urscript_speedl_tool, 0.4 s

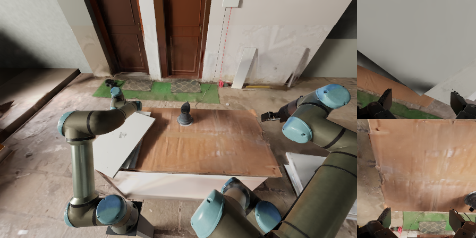R 465 531 488, 2 87 49, -100 0 4, 87. L -505 884 970, -15 91 39, -93 0 -36, 87. Camera 955, -1 73 69, 100 1 0

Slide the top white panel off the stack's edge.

speedl(in_tool([0.000, 0.000, 0.000, 0.00, 0.00, 0.00]), a=5) # right
rq_move(0) # right
speedl(in_tool([0.050, 0.000, 0.017, 0.00, 0.01, 0.01]), a=5) # left
rq_move(1) # left
